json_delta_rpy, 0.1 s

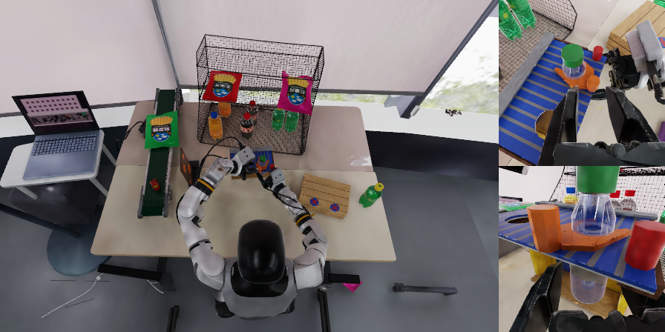R 447 -36 105, 82 56 -11, 56 -83 2, 52. L 410 4 187, 37 -71 -60, -89 -46 -1, 26. Camera -146 44 1126, 51 -2 -86, -1 -100 2

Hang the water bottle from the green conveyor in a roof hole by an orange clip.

{"right": {"position": {"x": -6.1, "y": -4.0, "z": -1.1}}, "left": {"position": {"x": -10.6, "y": 5.8, "z": -3.3}, "rotation": {"roll": -0.4, "pitch": -0.5, "yaw": 1.5}, "grip": 0.59}}
